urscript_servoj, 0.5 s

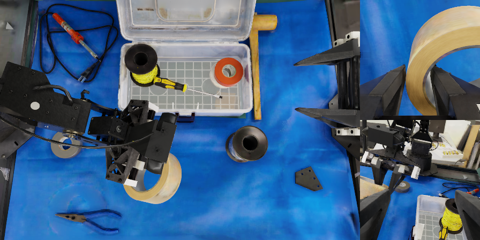R joints 3 -53 70 2 -18 -11, -5 -178 298, -1 100 3, 99 1 16, 63. L joints -11 -1 30 -7 32 8, -91 59 134, -15 -48 -87, -97 25 4, 19. Camera -140 10 678, 21 0 -98, 1 -100 0
servoj([0.0458, -0.9322, 1.2249, 0.0380, -0.3189, -0.1938]) # right
rq_move(0) # right
servoj([-0.1851, -0.0198, 0.5227, -0.1276, 0.5522, 0.1366]) # left
rq_move(179) # left

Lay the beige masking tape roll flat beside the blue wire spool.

servoj([0.2460, -0.6126, 1.2565, 0.1439, -0.6686, -0.2305]) # right
servoj([-0.1373, -0.2092, 0.7802, -0.2411, 0.0591, 0.2429]) # left
rq_move(255) # left
